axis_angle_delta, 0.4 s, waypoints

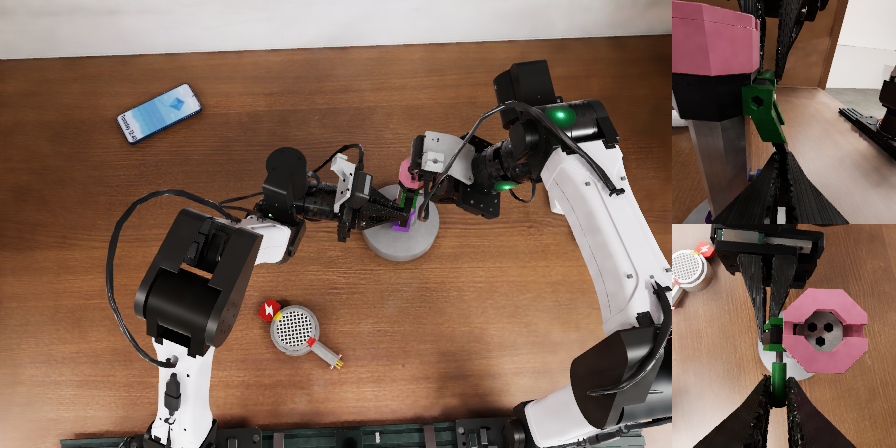R 338 -127 206, 10 50 -86, 98 -19 1, 9. L 332 -78 149, -21 -98 0, -98 21 6, 6. Camera 33 24 906, 35 0 -94, -4 -100 -1

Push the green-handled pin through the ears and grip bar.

right position: 0.2 0.8 0.2; rotation: 0.12 0.44 -0.89 0.4; gripper: 0.0
left position: 0.0 0.0 0.0; rotation: -0.94 -0.07 0.33 0.2; gripper: 0.0
